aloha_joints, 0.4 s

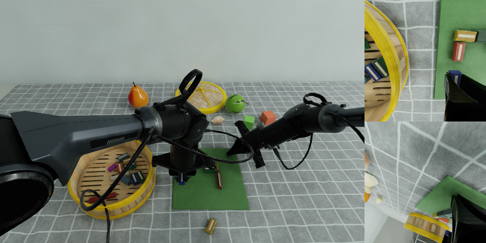R joints 6 117 -66 53 46 33, 382 -130 19, 10 60 -79, -89 -30 -34, 0. L joints -47 113 -84 6 62 -50, 288 23 48, 6 3 -100, -1 -100 -3, 14. Camera 4 27 507, 73 -1 -68, -1 -100 0
[-0.816, 1.975, -1.473, 0.100, 1.085, -0.865, 0.14, 0.098, 2.039, -1.153, 0.919, 0.806, 0.576, 0.00]

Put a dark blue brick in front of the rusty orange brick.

[-0.826, 2.008, -1.493, 0.104, 1.048, -0.871, 0.09, 0.098, 2.039, -1.153, 0.919, 0.806, 0.576, 0.00]
